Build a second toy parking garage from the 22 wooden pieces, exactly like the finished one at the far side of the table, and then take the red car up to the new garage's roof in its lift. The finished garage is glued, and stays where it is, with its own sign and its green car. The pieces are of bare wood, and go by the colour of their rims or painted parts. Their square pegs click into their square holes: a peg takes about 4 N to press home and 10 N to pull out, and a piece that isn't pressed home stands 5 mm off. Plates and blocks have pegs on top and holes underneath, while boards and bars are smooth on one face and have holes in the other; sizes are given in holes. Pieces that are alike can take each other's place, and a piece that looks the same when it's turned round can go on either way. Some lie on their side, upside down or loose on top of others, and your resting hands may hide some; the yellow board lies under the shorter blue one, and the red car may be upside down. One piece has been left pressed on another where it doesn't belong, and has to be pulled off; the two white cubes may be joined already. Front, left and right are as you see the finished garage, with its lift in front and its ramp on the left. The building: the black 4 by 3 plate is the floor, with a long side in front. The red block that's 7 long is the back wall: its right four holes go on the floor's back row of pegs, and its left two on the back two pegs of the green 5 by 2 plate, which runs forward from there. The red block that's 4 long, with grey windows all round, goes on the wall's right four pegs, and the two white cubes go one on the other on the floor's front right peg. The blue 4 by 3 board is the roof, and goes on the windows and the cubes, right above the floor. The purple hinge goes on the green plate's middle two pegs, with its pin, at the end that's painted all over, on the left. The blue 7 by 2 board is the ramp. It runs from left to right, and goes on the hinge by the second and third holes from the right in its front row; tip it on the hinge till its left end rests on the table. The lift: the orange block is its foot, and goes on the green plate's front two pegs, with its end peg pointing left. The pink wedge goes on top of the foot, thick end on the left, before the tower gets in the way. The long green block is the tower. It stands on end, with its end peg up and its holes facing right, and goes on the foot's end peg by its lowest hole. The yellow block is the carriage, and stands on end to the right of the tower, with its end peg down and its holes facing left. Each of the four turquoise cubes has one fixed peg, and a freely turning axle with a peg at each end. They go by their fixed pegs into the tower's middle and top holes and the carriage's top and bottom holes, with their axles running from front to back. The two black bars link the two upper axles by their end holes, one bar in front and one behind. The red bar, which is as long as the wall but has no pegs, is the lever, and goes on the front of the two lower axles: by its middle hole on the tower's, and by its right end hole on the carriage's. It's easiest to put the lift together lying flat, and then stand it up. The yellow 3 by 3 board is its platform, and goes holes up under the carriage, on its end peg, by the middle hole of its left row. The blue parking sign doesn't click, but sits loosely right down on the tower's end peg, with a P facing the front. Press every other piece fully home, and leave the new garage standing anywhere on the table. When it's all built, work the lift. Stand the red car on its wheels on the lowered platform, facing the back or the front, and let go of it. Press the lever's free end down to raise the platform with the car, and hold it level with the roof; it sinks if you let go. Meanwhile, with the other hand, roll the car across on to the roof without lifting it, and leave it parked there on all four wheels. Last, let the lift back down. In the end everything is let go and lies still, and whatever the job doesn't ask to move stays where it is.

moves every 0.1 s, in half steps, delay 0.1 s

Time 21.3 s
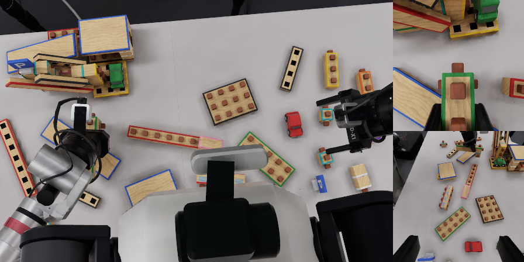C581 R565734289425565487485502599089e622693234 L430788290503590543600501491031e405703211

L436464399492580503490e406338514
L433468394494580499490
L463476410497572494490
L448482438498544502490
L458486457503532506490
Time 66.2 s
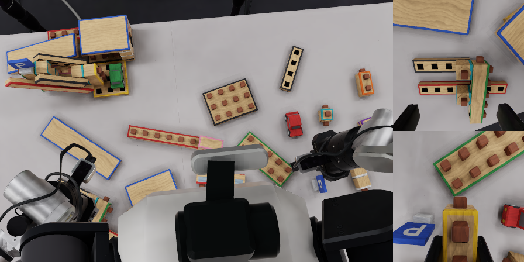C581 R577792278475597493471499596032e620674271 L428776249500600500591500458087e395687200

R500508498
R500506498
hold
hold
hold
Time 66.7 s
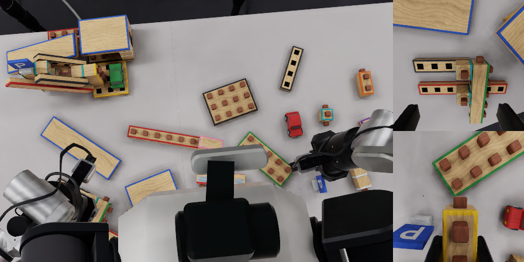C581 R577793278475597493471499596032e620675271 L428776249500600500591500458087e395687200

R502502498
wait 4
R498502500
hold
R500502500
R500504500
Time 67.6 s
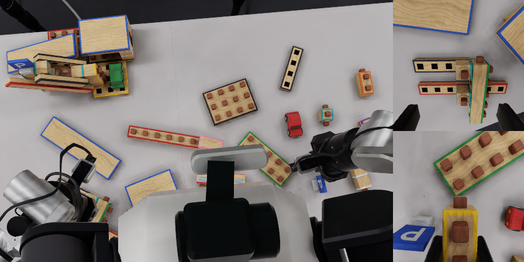C581 R577794277475597493471500596032e619675271 L428776249500600500591500458087e395687200

R500504500
R498504502
R500504502
R498504500
R500504500
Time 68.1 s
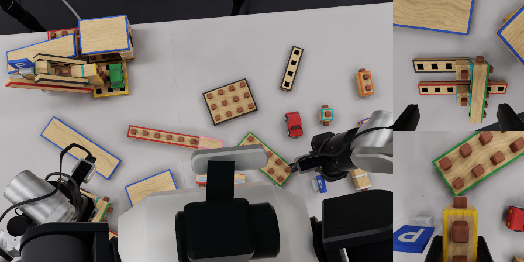C581 R577794277475597493471500596032e619676271 L428776249500600500591500458087e395687200

R500504500
R500504500
R498506500
R498504500
R498504500
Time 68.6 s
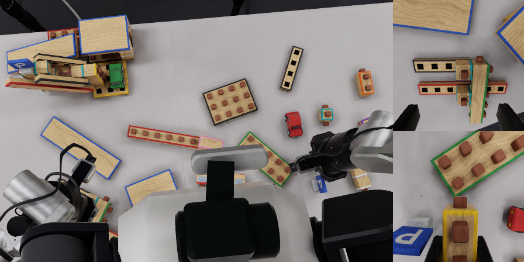C581 R577795278475597493471500596032e619677271 L428776249500600500591500458087e395687200

R498504500
R500504498
R500504498
R500506498
R498506498
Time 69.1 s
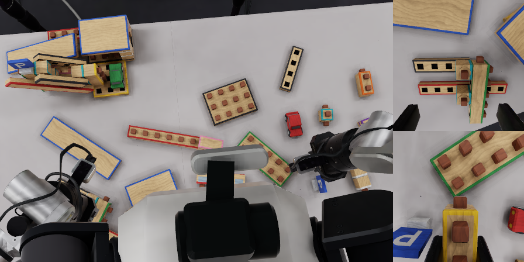C581 R577796278475597493471499596032e619677271 L428776249500600500591500458087e395687200

R498504500
R500500500
hold
hold
hold
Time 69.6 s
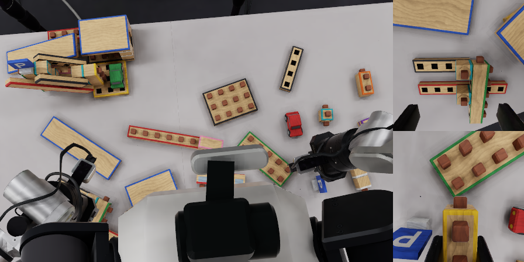C581 R577796277475597493471500596032e618678271 L428776249500600500591500458087e395687200

R500494500
R500488500
R505472511500502500490
R508460519500504500490
R522450541502510500490
R530446558500514500490
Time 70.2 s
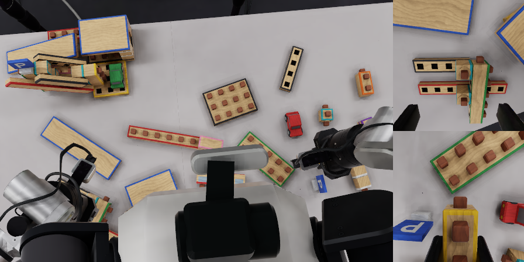C581 R579790280475596493474500597032e620672271 L428776249500600500591500458087e395687200

R541456585500520500490
R550470598502522500490e504488496
R552496600502524500490e498516498
R549518588500524500490
R531528564500516500490
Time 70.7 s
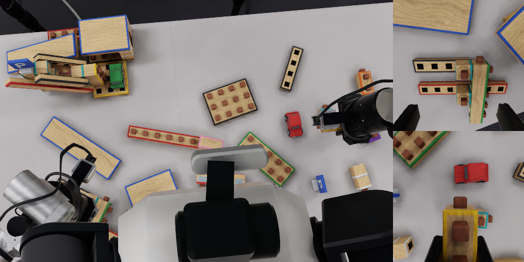C581 R590784301473596498492500600031e621668272 L428776249500600500591500458087e395687200

R521530545500510500490
R508524519
R503514506
R500506500
hold
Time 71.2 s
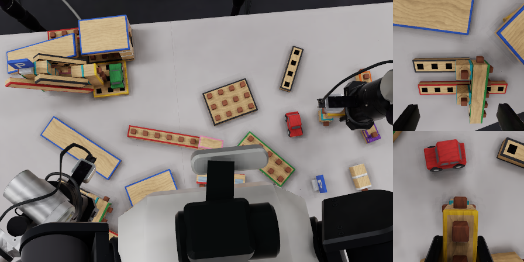C581 R594789309473596500498500600031e618675274 L428776249500600500591500458087e395687200

hold
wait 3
R498508500
R498516498
R500516498
R502514500
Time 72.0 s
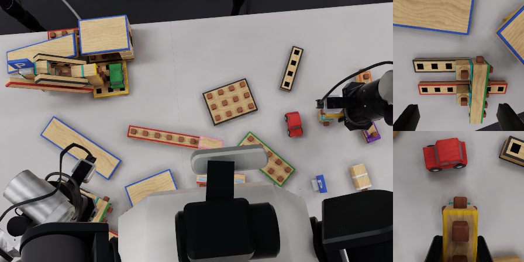C581 R594791309473596499498500600031e617677274 L428776249500600500591500458087e395687200

R500510500
R500506500
hold
hold
R500502500
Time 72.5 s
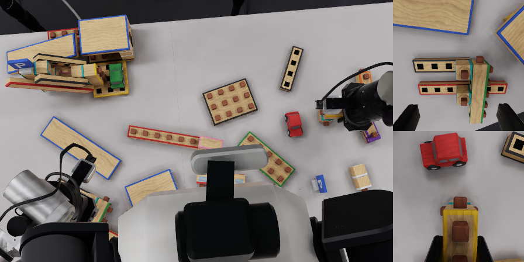C581 R594793309473596499498500600031e616679274 L428776249500600500591500458087e395687200

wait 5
R500502500
R498504498
hold
R500504500
R500504500
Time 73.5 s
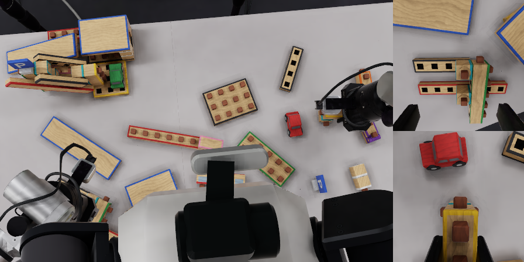C581 R594794309473596500498500600031e616679274 L428776249500600500591500458087e395687200

R500504500
R500504500
R500504498
R500504500
R500504500
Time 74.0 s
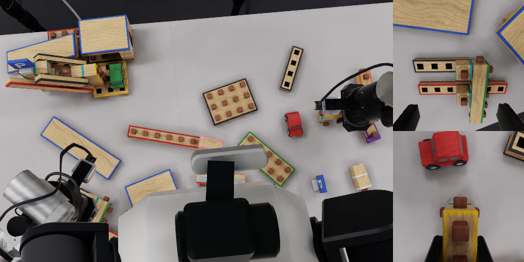C581 R594795309473596499498500600031e616680274 L428776249500600500591500458087e395687200

R500504500
R500506500
hold
hold
R500504500
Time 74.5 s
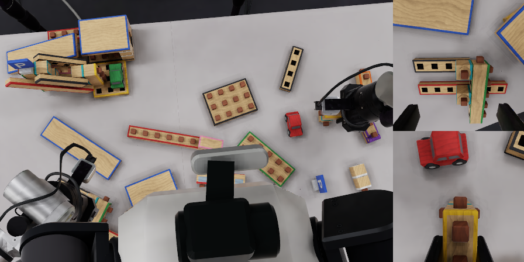C581 R594796309473596499498500600031e615681274 L428776249500600500591500458087e395687200

R500506500
R500504500
R500504500
hold
R500504500
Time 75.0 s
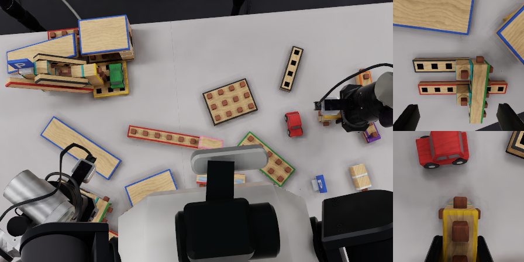C581 R594796309473596499498500600031e615682274 L428776249500600500591500458087e395687200

R500504500
R500500500
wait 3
R500492500 L511496507500510498500
R500486500 L525492513499520494500
R488468497496504504490 L552486526497542488500
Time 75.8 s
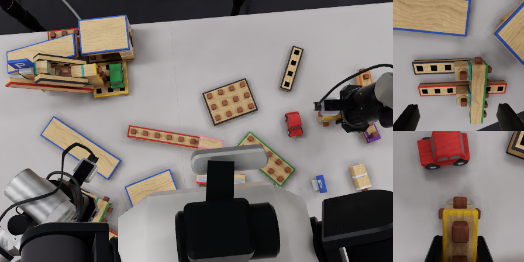C581 R594796309473596499498500600032e615681274 L429775250501600499588499453087e395688203

R475454491491508507490 L571480536498558482500
R442446482480518514490 L585474547502570478500e484510591
R417444471472526519490 L593472550505578476500e489512603
R393450464463530522490 L597470555507580473500
R388458460459532524490 L595472554509578473500
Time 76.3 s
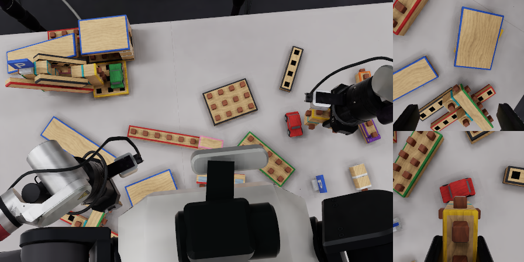C581 R580784303461591488514519597032e617675275 L450769260518598494544486411087e393691222

R376464457455532523490 L597472553513576471500
R376466457451530521490 L599472553515576469500e522512593
R376466457450528519490e475540511 L597472553519574470500e526506593
R378466455450526517490e473546507 L595470554523572468500
R378466455448524517490 L590472546523566470500
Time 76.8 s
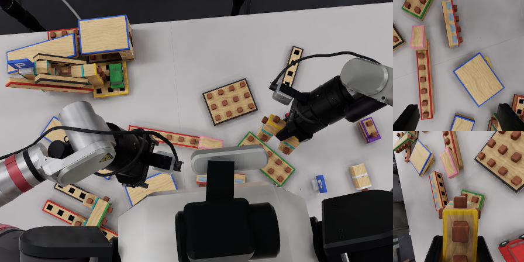C581 R548775292439572467533561572032e611681279 L475762273538592487471498404087e399696244

R378466455444522516490 L582476543521558472500
R380468459442520512490 L559484530514540479500
R380470457443516510490 L536490520509524487500e515492534
R388478458447512508490 L517496508505512494500e504488523
R398486461449510507490 L504498502
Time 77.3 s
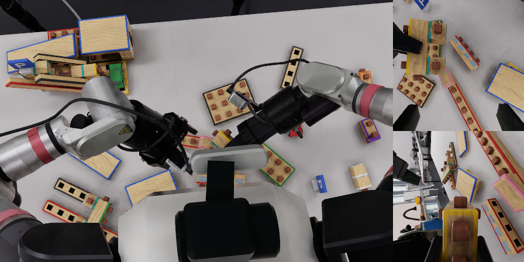C581 R516767280424542450534591524031e599694282 L491757281549586483438520424087e406698256

R426494474463506506490
R454500483475502503490e459538490
R481502494488502501490
R492500499
hold
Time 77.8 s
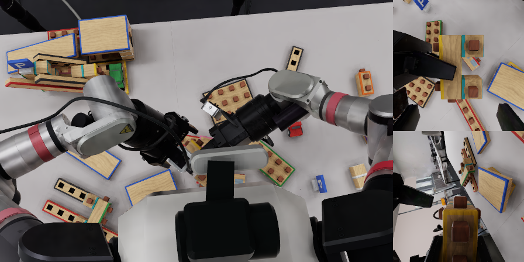C581 R502766275421526445532595499031e587704282 L491757281549586483438520424087e406698257

hold
hold
L504506500
L506512499
L515522496
L519532492
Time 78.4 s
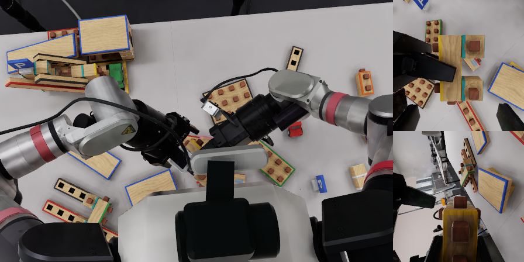C581 R502766275421526445532595499031e587704282 L492759281548586483438520424087e407699257

L523538490
L523540490
L519534490
L515526492
L511516495
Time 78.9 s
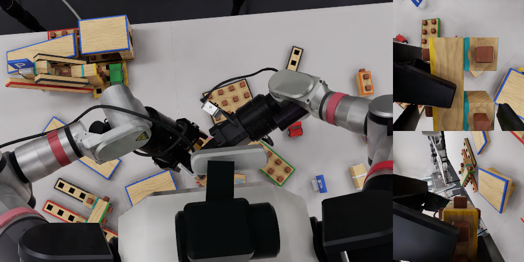C581 R502766275421526445532595499031e587704282 L497768279548586483438520424087e412704256

L506510497
L504504498500502498460
L502502498500502498460
L502500498500500500460
L502500498500500500460
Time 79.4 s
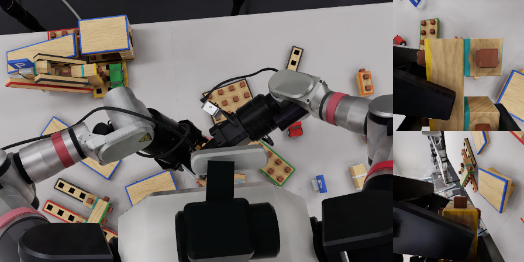C581 R502766275421526445532595499031e587704282 L498769279549586483437520425075e413705256

L500500498500500500460
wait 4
R500500500500500500514
R500500500500500500512
R500500500500500500510
hold
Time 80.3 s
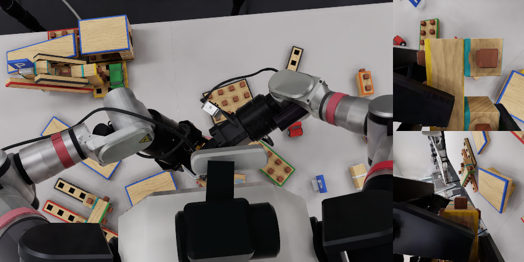C581 R502766275421526445531595499042e588704282 L498769278549586483437520425075e413705256

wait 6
R508498505
R515496510
R532492523
R541488531 L496500500500498500490
R554494544503502490500 L473500493496486504490
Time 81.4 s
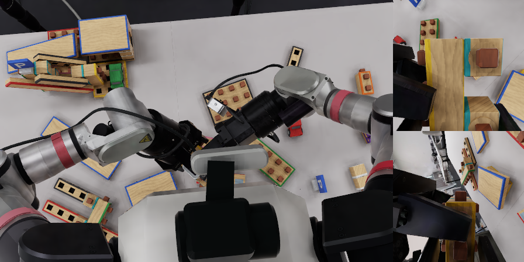C581 R506764277421525444531595499042e589702282 L498769278549586483437520425075e412704255

R559500551504504484500 L451500485493476509490
R570520562506506464500 L418500475490460515490
R575538568508510449500 L395500467488448519490
R576546577510516441500 L379504463488442519490
R578552579513518435500 L379504461488438517490
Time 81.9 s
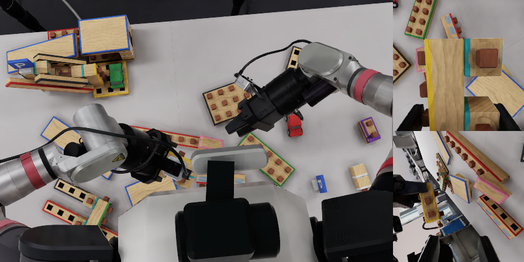C581 R521768291427546450554584500042e595693286 L481769274543590490460509409075e402699246

R582552581517520435507 L374510458488436517490
R582552581519524438507e495460524 L376514459490438515490
R582554581519526438506e488468521 L376522459490438515490e469432416
R580552581522528440500 L376526459493436513490e478436421
R578550581526528444500 L376532459495436510490
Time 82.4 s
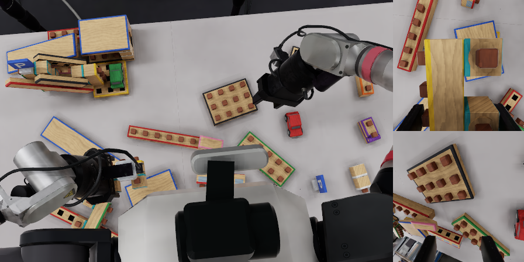C581 R543782312459587472591540490049e594682293 L450772264532595504517498402075e388682224

R578550577528528445500 L374536456495436510490
R562550563523522456500 L374542458495436508490
R547546549517516470500e470540497 L378544459497438506490
R529536527510510483500e492544485 L382546459499440506490e514500447
R512526505505506494500 L389548462502442504490e517514452
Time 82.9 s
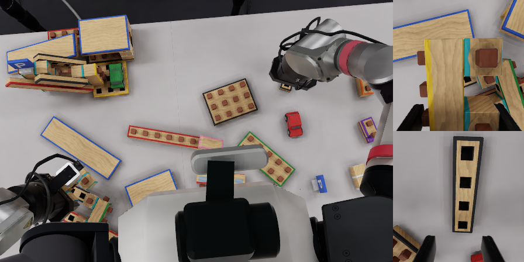C581 R561796330498600499596501471050e583682298 L415783254518597517574498432075e387671209

R502512500 L415544471502454502490
R504504500 L438538479502468502490
R504502500e509514491 L469526491502484500490
Re509516489 L488516497
R504502498 L498508502
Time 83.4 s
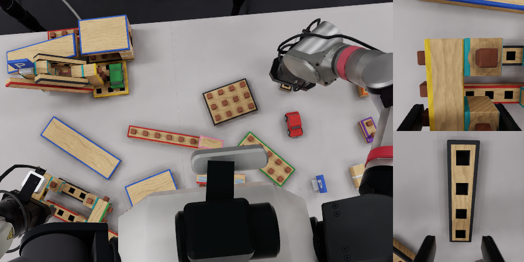C581 R561798331500600500595501470050e583686296 L399792248511597523591500457075e389675203

R504500500
hold
hold
hold
hold
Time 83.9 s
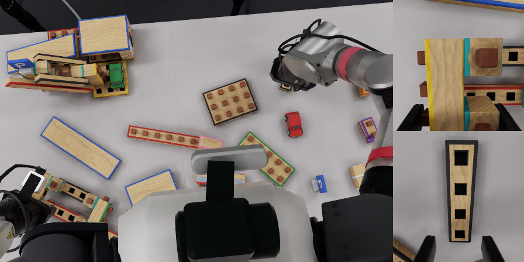C581 R561798331499600500595501469050e584687296 L399793249511597523591500458075e389675203

hold
hold
L500506500
L500510500
L500512500
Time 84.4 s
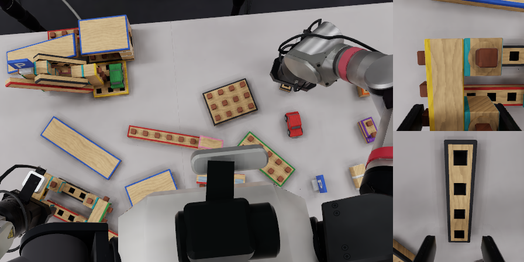C581 R561798331500600500595500469050e584687295 L399794249511597523591500458074e390676203

L500514500
L500510500
L500506500
hold
hold
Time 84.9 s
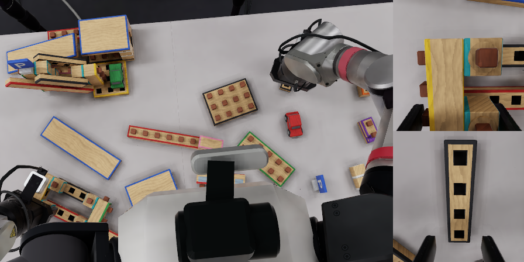C581 R561798331500600500595500469050e584687295 L399796248511597524591500458074e390678204

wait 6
L500502502
L500504502
hold
L500504500
hold
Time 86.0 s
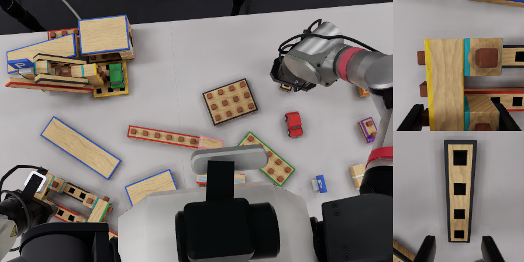C581 R561798331500600500595500469050e584687295 L399797249511597524591500458074e390679204

L500504500
L500504500
L500506500
L500506500
L500506500
